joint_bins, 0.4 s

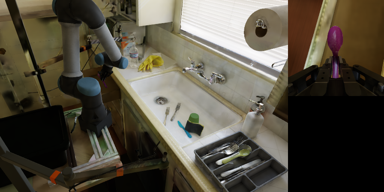R joints -93 -76 138 -146 -64 -70, 373 223 180, -6 44 -90, 91 -35 -24, 11. Camera -634 -672 942, 72 38 -58, 46 -89 0

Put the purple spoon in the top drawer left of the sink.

128 128 128 128 129 128 0
